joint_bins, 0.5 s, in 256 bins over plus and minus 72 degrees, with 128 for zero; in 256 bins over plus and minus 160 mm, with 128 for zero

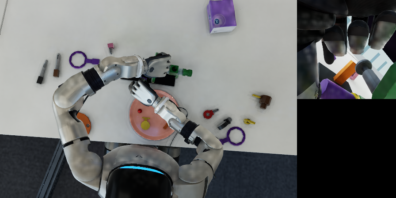R joints -26 -30 69 6 -94 15 -14, 286 44 37, 65 17 -74, -17 -92 -36, 37, tips -14 -72 126, -14 -122 125, -1 -82 78, 13 -84 74, 29 -88 66. L joints -74 42 -71 12 56 -30 -8, 347 -7 136, 28 8 -96, 1 -100 -8, 8, tips 23 80 129, 20 101 128, 20 80 83, 32 82 74, 44 86 63. Camera 132 -11 899, 12 2 -99, 13 -99 0

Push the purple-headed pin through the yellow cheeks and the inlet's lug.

128 128 129 129 128 128 127 119 128 128 128 128 128 128 128 128 128 128 128 128 128 128 128 128 128 128 128 128 128 128 55 128 128 128 128 128 128 128 128 128 128 128 128 128 128 128
